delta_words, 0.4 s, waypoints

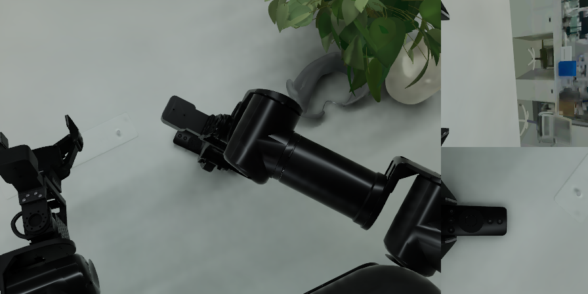R -21 1074 242, -26 96 11, 42 1 91, 37. L -319 914 256, -25 31 92, 97 0 26, 107. Camera 1089, 0 97 22, 100 0 0

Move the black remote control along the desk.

R left 2 up 32 near 10 tipaway 0 close 37
